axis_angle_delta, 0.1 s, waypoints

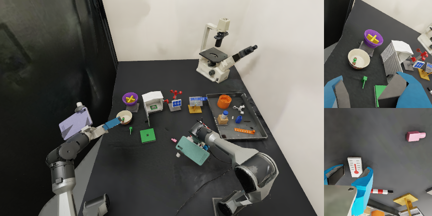R 329 -236 22, 27 -27 -93, 72 69 1, 58. L 331 259 268, 87 -16 -47, 9 -88 46, 126. Camera -112 -6 858, 66 1 -75, 1 -100 -1

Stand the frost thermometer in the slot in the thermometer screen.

right position: -0.1 -0.1 -0.9; rotation: -0.36 0.93 0.12 0.3; gripper: 5.8
left position: 0.0 0.0 0.0; rotation: -0.27 0.76 -0.59 0.2; gripper: 12.6
